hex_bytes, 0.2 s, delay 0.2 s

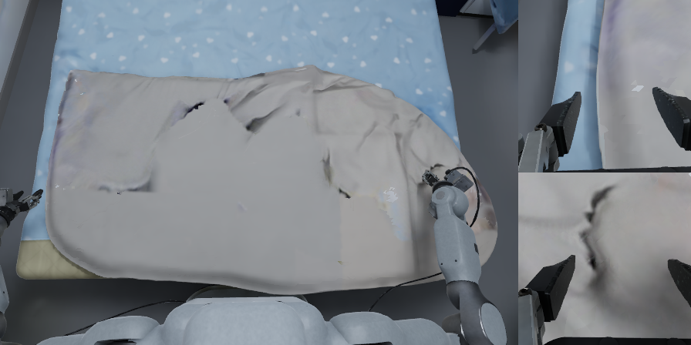R 703 1235 321, 37 85 39, 72 0 -69, 82. L -739 1207 266, 0 76 64, 99 -7 8, 61. Camera 1367, 4 96 27, 100 -4 0

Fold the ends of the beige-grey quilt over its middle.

7F380381C7FC7FF80232B7FB7FA80E800800800673
